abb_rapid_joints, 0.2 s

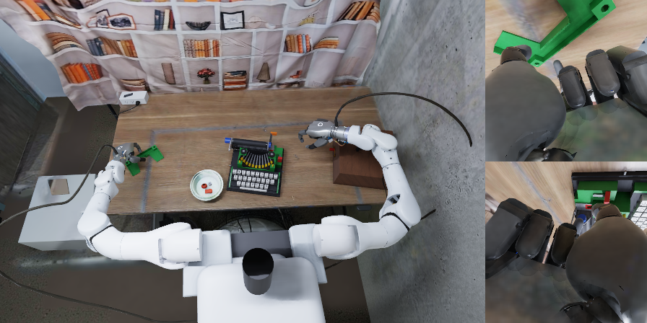R joints -41 -67 -12 -87 -18 52 29, 505 -265 201, 5 24 -97, -84 -51 -17, 21, tips -46 -149 232, -45 -178 232, -14 -138 140, 5 -143 133, 20 -150 124. L joints 27 79 58 -74 -4 -5 5, 579 522 61, 13 -22 -97, 85 53 -1, 38, tips -68 144 222, -67 191 222, -32 150 130, -9 154 129, 2 168 111. Camera -173 44 1332, 47 -2 -88, -6 -100 -1
T_ROB_R: MoveAbsJ [-41.1,-67.5,-12.0,-86.6,-18.1,52.4,28.9], vmax, fine, tool0;
T_ROB_R: g_MoveTo 20.8;
T_ROB_R: Set_thumb [-45.7,-148.9,231.7];
T_ROB_R: Set_index [-44.9,-177.9,231.7];
T_ROB_R: Set_middle [-14.2,-138.3,140.1];
T_ROB_R: Set_ring [4.9,-143.2,133.3];
T_ROB_R: Set_little [20.4,-149.9,123.8];
T_ROB_L: MoveAbsJ [27.1,79.2,57.9,-73.9,-3.9,-4.8,5.3], vmax, fine, tool0;
T_ROB_L: g_MoveTo 37.9;
T_ROB_L: Set_thumb [-67.9,144.3,221.8];
T_ROB_L: Set_index [-66.9,191.2,221.5];
T_ROB_L: Set_middle [-32.4,150.2,130.1];
T_ROB_L: Set_ring [-9.5,153.7,128.6];
T_ROB_L: Set_little [2.3,168.0,110.9];

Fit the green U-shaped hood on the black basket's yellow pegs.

T_ROB_R: g_MoveTo 22.7;
T_ROB_R: Set_thumb [-45.5,-149.4,231.5];
T_ROB_R: Set_index [-44.6,-177.0,231.4];
T_ROB_L: MoveAbsJ [28.5,78.8,56.0,-73.7,-3.7,-4.8,5.1], vmax, fine, tool0;
T_ROB_L: g_MoveTo 40.9;
T_ROB_L: Set_thumb [-67.7,144.8,221.6];
T_ROB_L: Set_index [-66.9,191.1,221.5];
T_ROB_L: Set_middle [-32.4,150.2,130.2];
T_ROB_L: Set_little [2.2,168.1,110.8];
